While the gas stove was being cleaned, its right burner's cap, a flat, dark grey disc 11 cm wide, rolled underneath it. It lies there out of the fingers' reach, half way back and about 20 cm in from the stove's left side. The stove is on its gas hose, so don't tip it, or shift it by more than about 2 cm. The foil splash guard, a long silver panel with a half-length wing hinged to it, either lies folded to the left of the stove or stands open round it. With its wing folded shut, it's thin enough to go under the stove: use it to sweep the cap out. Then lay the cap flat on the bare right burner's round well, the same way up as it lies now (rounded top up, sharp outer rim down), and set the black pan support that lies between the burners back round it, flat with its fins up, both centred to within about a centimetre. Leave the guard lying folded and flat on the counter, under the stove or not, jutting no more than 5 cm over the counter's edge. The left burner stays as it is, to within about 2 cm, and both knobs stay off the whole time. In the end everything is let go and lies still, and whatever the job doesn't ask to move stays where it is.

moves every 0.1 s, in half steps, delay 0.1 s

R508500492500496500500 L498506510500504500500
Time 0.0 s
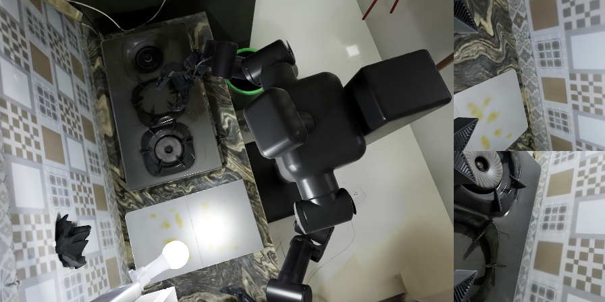C577 R428783367432561459447499585103e547768392 L483782180418557507506497600104e569774246

R515500481500490500500 L495510519499506498500
R520502476500488500491 L493516527499508498490e536494496
R520504476500488500491 L493516529499508498490e545492492
R523504475500488498492e515482530 L500520527499508496492
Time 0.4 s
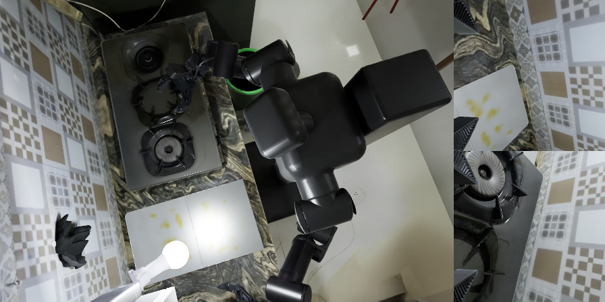C577 R431783364434560455443498582100e549767393 L482783183418557509510498599100e572774246

R523504475500488498500e514480536 L496516526499508496500
R521504482502488499500 L494516525499508498500e535490492
R515502489502492500500 L497512520499506498500e538488487
R516500485502492500492 L503516521499506496492
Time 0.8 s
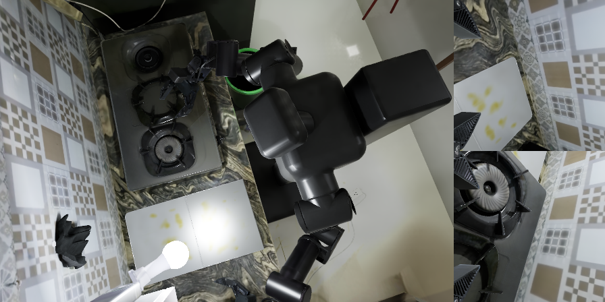C577 R435783359439561450436499577094e552764398 L480786188420558513515499599094e577773245

R519502480500490500492 L496514526499508498492
R521504474500488500493e509482529 L493514527499508498493e527490492
R523506475500488498500e508480533 L493516527499508498500e530488489
R523504481502488499500 L500518527497508495500
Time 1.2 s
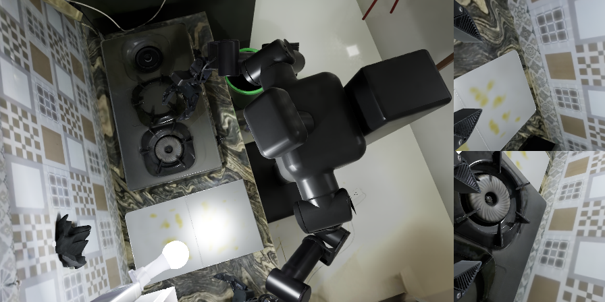C577 R438783355442561446431499572086e554762401 L479789193421560516519499598086e582771244

R522502477500488500500 L495516528499508498500
R517502479500490498500 L495510521499508498500
R517504479500490498492e501486523 L497512522499506498491e522488485
R518502476500488500492e503484523 L496516524499506498491e527486482
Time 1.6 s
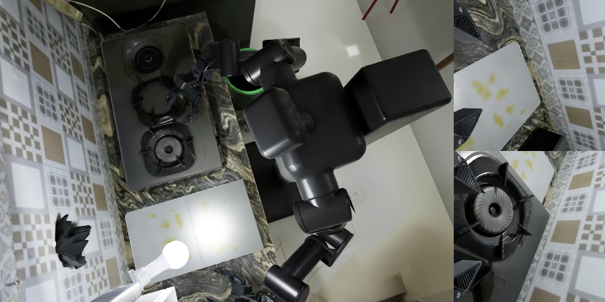C577 R442784351447562442426499567085e555759404 L478791197423561519524500597085e584770244

R522504477500488498493 L500518527499510496493
R523504475500488498500 L495516528499510496500
R523502475500488500500 L493516527499508498500
R523504475500488500500 L493516527499508498500
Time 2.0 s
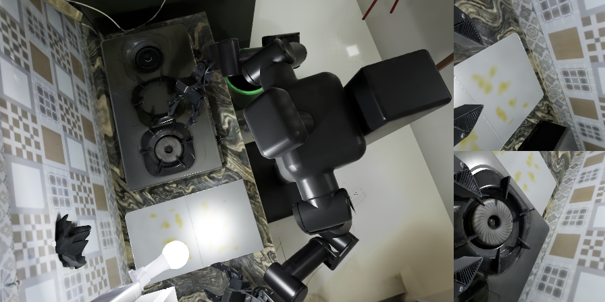C577 R445784347451562438421499561078e555757408 L477794203425562523530501595078e588768241

R519504480500490500500 L497514520499506498500e515490487
R519502480500490498491e497486520 L497514520499506498492e516488483
R520504478500490498491e495486521 L499516522499508496492
R522504477500488500493 L495514528499508498493
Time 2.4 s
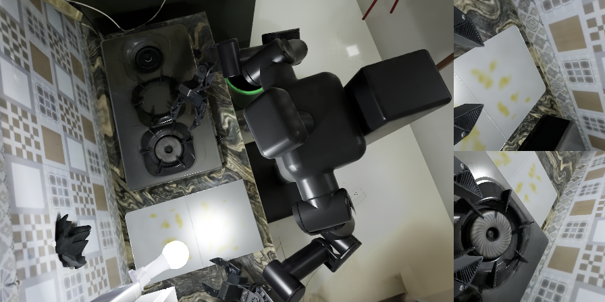C577 R449784343456562435417499555074e555755410 L475796207427564525534501594074e589767240

R523504475500488500500 L493514527499508498500
R525504475500488498500 L493516527499508498500
R523502475500488498500 L494514525497508497500
R517502479500490500500 L495512519499506498500e507492487
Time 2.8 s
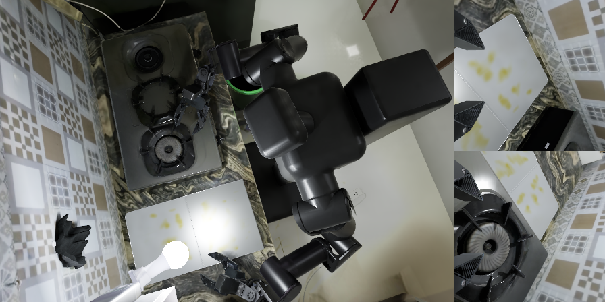C577 R453785338462562432413499549069e555753413 L474799212430565529539502592070e590767239

R517502479500490500492 L495512519499506498491e508492485
R522504478500488498492 L497516522499508498491
R522504477500488498493 L496516526499508498493
R523502475500488500500 L496516526499508498500
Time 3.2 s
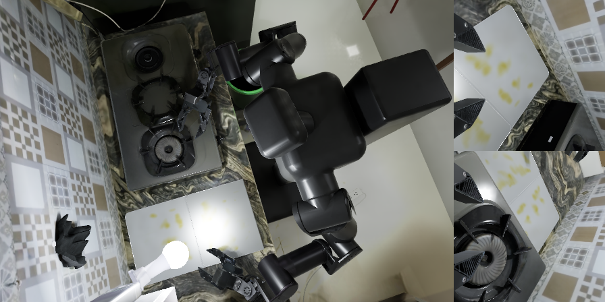C577 R457785335467563430409499542063e553752415 L472801217432566531544503590062e590766237

R523500475500488500500 L496516526499508498500
R523502475500488500500 L494516525499508498500
R517502479500490500500 L493510519499506498500
R517504479500490498491 L494510517498506500492
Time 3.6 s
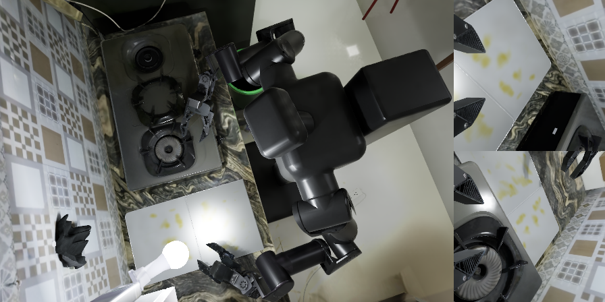C577 R460786330472563427406499535061e552751417 L472804222435567534548503587061e590766236

R520506478500490498491 L493512519498508500492
R520506476502490500493 L494514523499508498493
R520506476502490500500 L492512523497508497500
R521504474500488500500 L490512524499508498500
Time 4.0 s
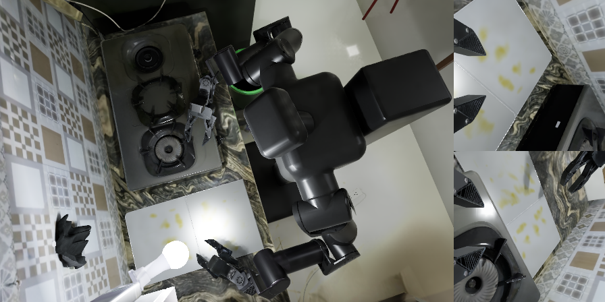C577 R464787326477564426404499529053e549751418 L470807226437569537553503585054e589766235

R520504476500490500500 L492512523499506498500
R518506478502490500500 L493510519498506500500
R518506478502490500492 L493510521498506500492
R518508476502492500492 L493512521499506498492
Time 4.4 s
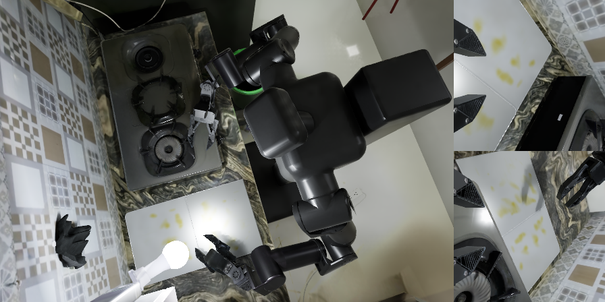C577 R468788322483564426402499522052e546750420 L469809231440570539557504582052e587766234

R520510476502492499494 L492512523499508498493
R520508476502490499500 L493512521499508498500
R518508476504490501500 L493510521499506498500
R518510476504492501500 L493510521498506500500
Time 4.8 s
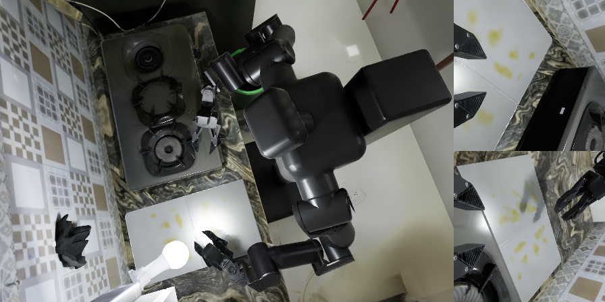C577 R472790318487566426401499516045e542751421 L468812235443571541561503579045e586767233

R520508476502490500500 L493512521498508500500
R515506481500492500500 L494510515499506498500
R512508482502494500491 L492508515499506498492
R515510479504492501491 L493508519498506500492
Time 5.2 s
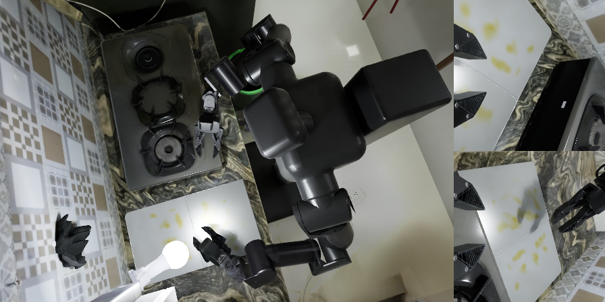C577 R475792314491567427401499511044e537751421 L467814239445572543564503577044e584767232

R520508476502492500493 L493510521498506500494
R520508476502492500500 L493512521499506498500
R520510478502492499500e467506498 L491512518499506498500
R518510478504490501500 L493510519498508500500
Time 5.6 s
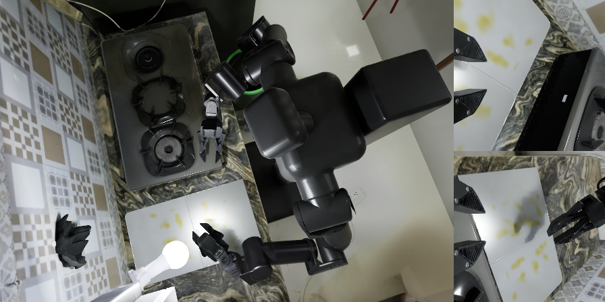C577 R479794309495569428400499506037e533752421 L465816243448573544568503574037e582767232

R518512478504490501500 L493510521498508500500
R515508481502492500500 L494510517
R515508481502494500491 L494508517499506498491
R515510479504494499491 L493510519499506498491
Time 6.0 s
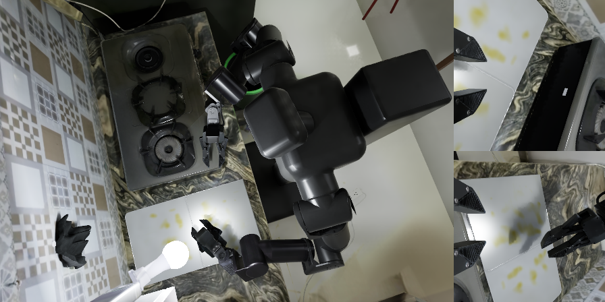C577 R482796305499570429400498500036e527754420 L464818247451574546571503570036e580768231

R520510478504492499493 L491510520498506500493
R518508476502490500500 L493512521498506500500
R518510478502490500500 L493510521499508498500
R517512479504492501500 L491510520499508498500
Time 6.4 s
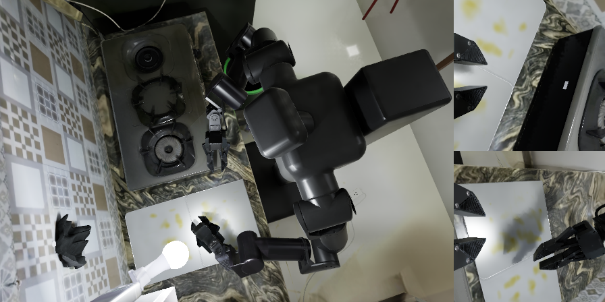C577 R485798301503572431400499495028e522756417 L463820252454575547574503567029e577768231

R520512478504492501500 L491510518498506500500
R515508479502492500500 L494508515498504500500
R515508481502492500492 L494510517498506500491
R517510479502492499492 L491510520499506498491
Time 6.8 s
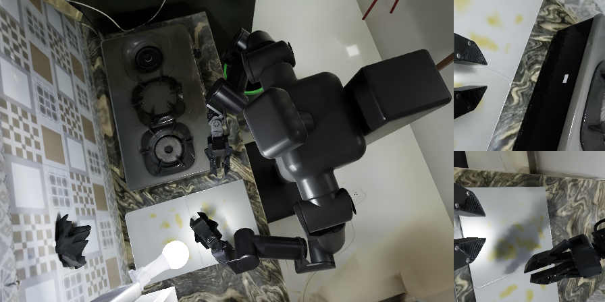C577 R488800297506574433401498490027e517758414 L462822255457576548577503564028e574769230

R520510476502492499494 L492510523499506498493
R516510477502492500500 L490508522500506500500
R518510478502492500500 L492510523500508500500
R520512478504492501500 L492512523499508498500
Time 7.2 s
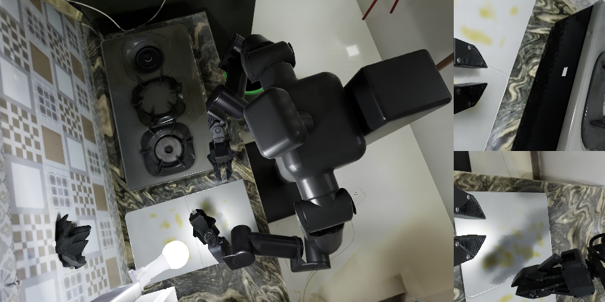C577 R492803293509575434401499484021e513760411 L461825259460577549580503560020e571769230

R520510476504492499500 L490510522499506498500
R515506481502492499500 L491506518500504500500
R512510484502494500493 L493508519498506500491
R514518485502494500493 L493512521499508498491
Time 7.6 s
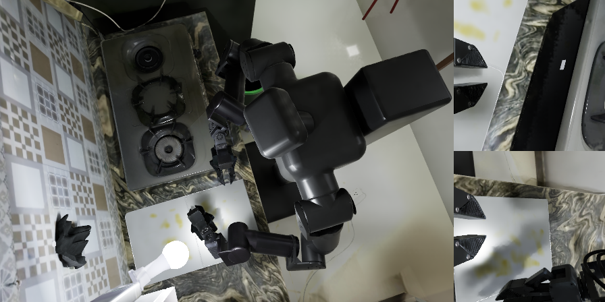C577 R495805290513577437402500480020e509762406 L460827263463578550582503557019e568770231

R517520481502494500495 L490510526500508498494
R515520481504496501500 L490510524498506500500e480508514
R517520481504496501500 L491510527498506500500
R514520483502494500500 L491510529500508498500
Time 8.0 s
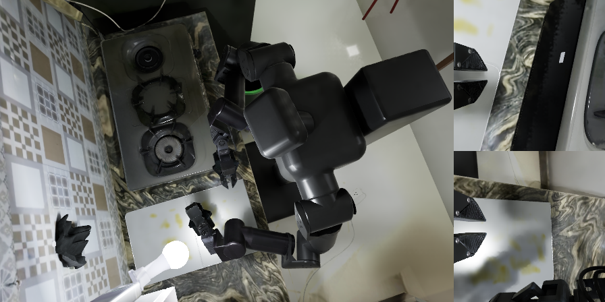C577 R498809286515578439403500477015e508764403 L458829268466579551585502553012e565771232

R514520485502494500500 L490510524500508498500
R512522486502496500495 L490508522498506500495
R511524488502498500495 L492510523498506500495
R511528490504498501500 L492510523499506498500
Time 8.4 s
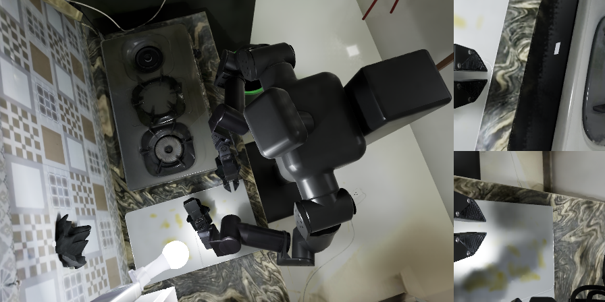C577 R500813284516579441403500474012e507765400 L457832272470580552587502548008e561771233

R511526490 L491510520499506498500
R511526488502498500500e512510486 L490508522500506500500
R511528490504498501500e512510484 L490510522500508500500
R519528490 L492512523498506500500
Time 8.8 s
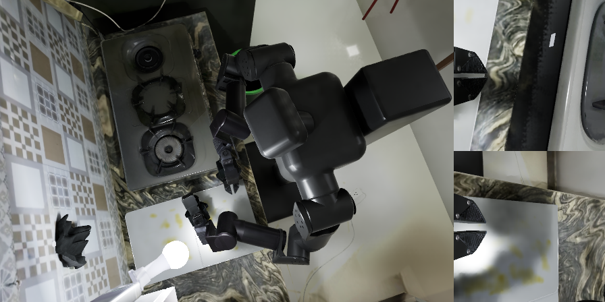C577 R501819282515580443404499473010e508766397 L456834276473581552590501545005e557772234

R512520493 L492506517498504500500
R510522494502498500500 L494508515500504498496
R510526492 L495510513
R513528491504498501500 L494512515
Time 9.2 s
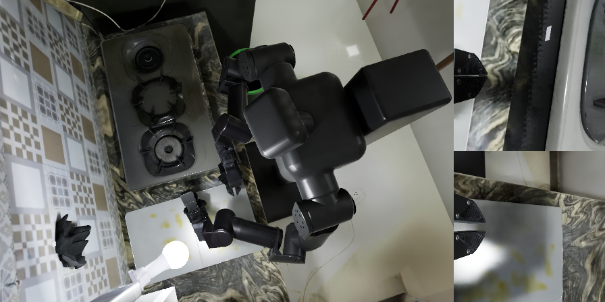C577 R503823280516581444404500472010e509768395 L455836279475581553591500542001e555772235

R510528492 L494512517500504500500
R511526490 L494512515
R510528492504500501500 L492510515
R514528493 L494512515498504500500
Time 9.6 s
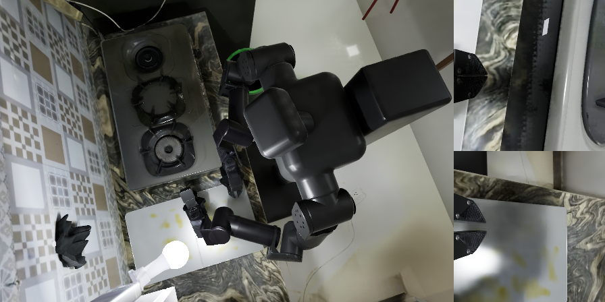C577 R504829279516583446404500472010e510769393 L454839282477582553592500540000e553772236

R512522493 L495510513
R508520494502498500500 L495508511
R510522494 L496508509
R508520492 L496510507e492496492
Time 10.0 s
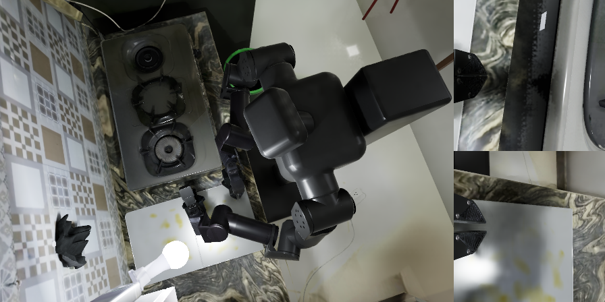C577 R506834278516584447404500472010e511770391 L454841284478582553592500539000e551772237

R508520494502500500500 L496508507e492496490
R510518494 L498508500
R510516494502498500500 L498508501
R509514496 L499508504
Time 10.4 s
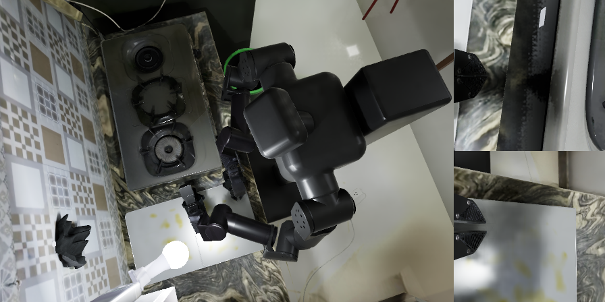C577 R507837277515584448404500472010e511770389 L453843285478582552592500539000e550772237

R507512496 L498506508
R503510495502500500500 L498504508
R505510495 L496504507
R505508495 L497502505
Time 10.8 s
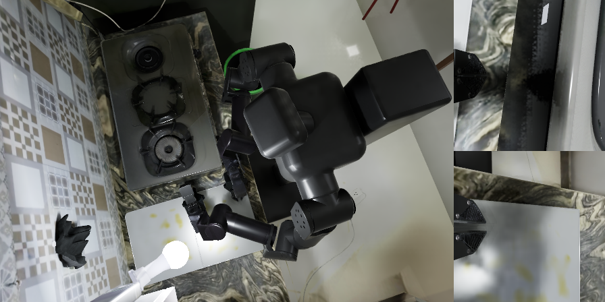C577 R508840276515585449404500471010e512771388 L453845286478582552592500539000e549772237

R505510497 L499502506e494496490
R505506497 L499502506e495496488
R507506498502498500491 L499504498
R507508498502498500491 L498504500
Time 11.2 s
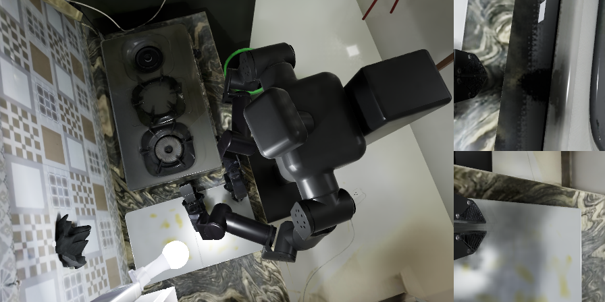C577 R508841275515585450404500471007e512771387 L453845287478582553592500539000e548772236

R505510497 L500504502
R503510497 L499504504
R505508495 L499504506
R505508495 L497504505
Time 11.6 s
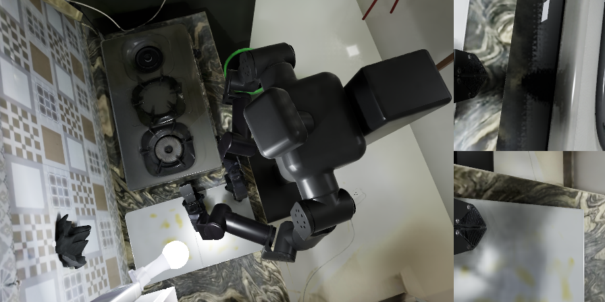C577 R509843275515585450404500471000e512771386 L453846287478582552592500539000e548772236

R507510496 L497504505
R507506498 L497500503
R506502499 L499498504
R504500499 L499498504
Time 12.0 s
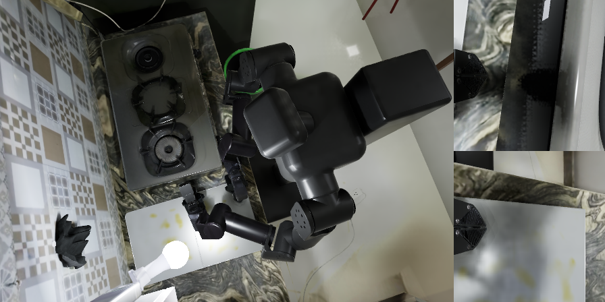C577 R509844275515585450404500471000e512772385 L453847287478582552592500539000e548772237

R504500499 L499498504
R504500499 L499498504
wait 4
R500504500 L500504500
R500508500 L500508500
R500510500 L500512500
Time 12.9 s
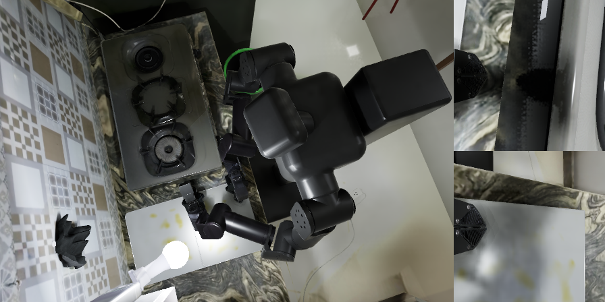C577 R509845274515585450404500470000e512772385 L452847288478582553592500539000e548772237

R500510500 L500510500
R498510500 L500510500
R498510501 L500510498
R498510501 L502512499
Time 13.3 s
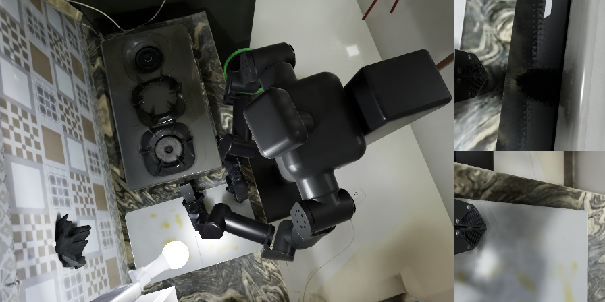C577 R510847274516585450405500470000e513772385 L452849288478582553592500539000e547772237

R496508501 L500512498
R495512503 L500512498e494496490
R500500500500500500500 L500500500
R500500500 L500500500500500500500
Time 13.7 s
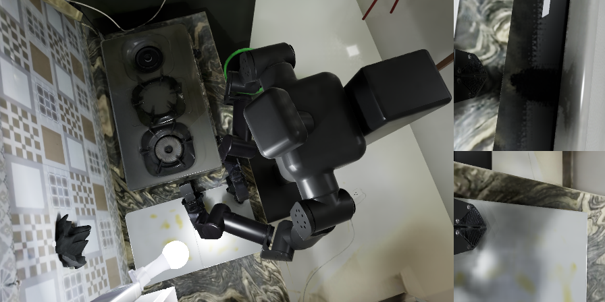C577 R510847273516585449405499470000e513772385 L451850289477581554592501539000e546771237

hold
L500504498
L501502496
L501502496
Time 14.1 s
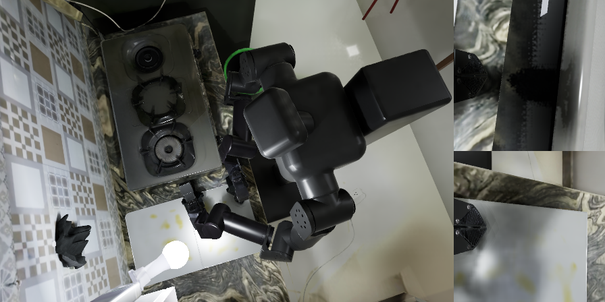C577 R510847273516585449405500470000e513772384 L451849289477581554592501538000e546771236

L501502496
R499504506 L504502493
R498506508 L506504491
R498508510 L511506488499500498500
R497512514 L512504486
R496514517 L513508479
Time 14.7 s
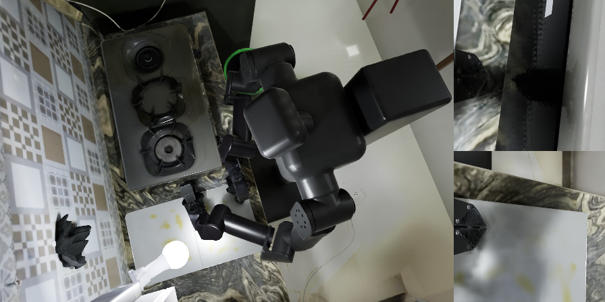C577 R510847273516584449405499469000e513772385 L452850288477581554592501538000e547771236

R495516519 L515510473499500498500
R496514517 L512510466497496497500
R496514517 L509510461497492497500
R496514517 L509510461497490497500
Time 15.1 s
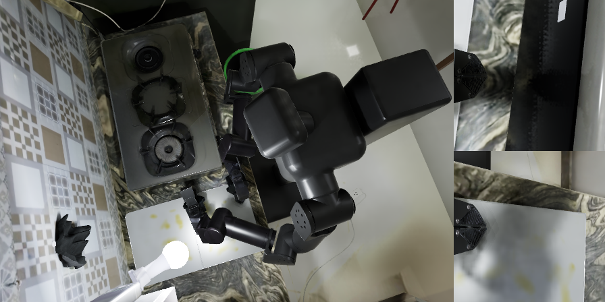C577 R511847273516584448405499469000e513772386 L453850284477581553592500539000e548771234

R496514517 L508512459495490497500
R494514517 L509512461497490497500
R492514517 L510512459497488497500
R492514517 L512512458495488497500
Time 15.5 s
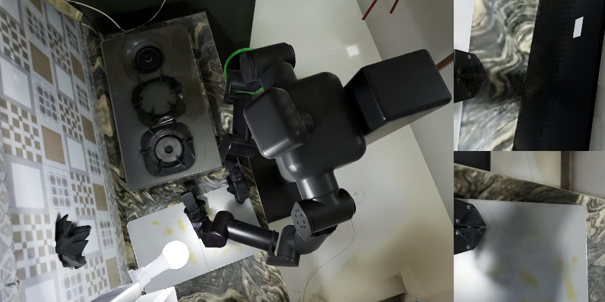C577 R511847273517584448405499469000e513772386 L453850279474582551589501545000e551771233

R492514517 L512512458495488497500
R490514516 L512512458495488495500
R490514516 L514512458497488495500
R490514516 L513512462497490497500
